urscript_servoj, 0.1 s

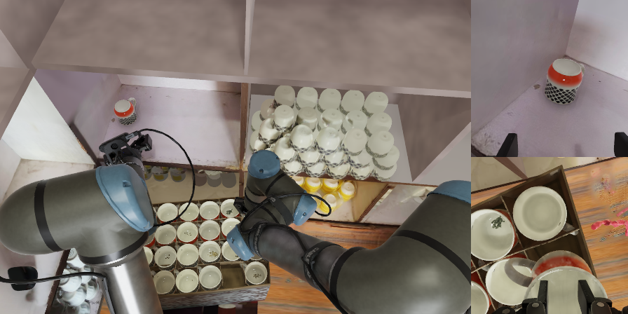R joints -48 -117 -113 -42 95 58, 475 -33 -12, -6 1 -100, -29 -96 1, 31. L joints -74 -131 -120 41 94 -14, 697 375 93, 84 29 -46, 41 -89 18, 88. Camera 79 26 1027, 51 0 -86, 0 -100 0
servoj([-0.8365, -2.0451, -1.9706, -0.7356, 1.6494, 1.0150]) # right
rq_move(164) # right
servoj([-1.2996, -2.2783, -2.0912, 0.7206, 1.6374, -0.2435]) # left
rq_move(0) # left

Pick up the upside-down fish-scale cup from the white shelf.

servoj([-0.8377, -2.0466, -1.9698, -0.7337, 1.6494, 1.0181]) # right
rq_move(81) # right
servoj([-1.3394, -2.3678, -1.8643, 0.5653, 1.7586, -0.1156]) # left
rq_move(1) # left
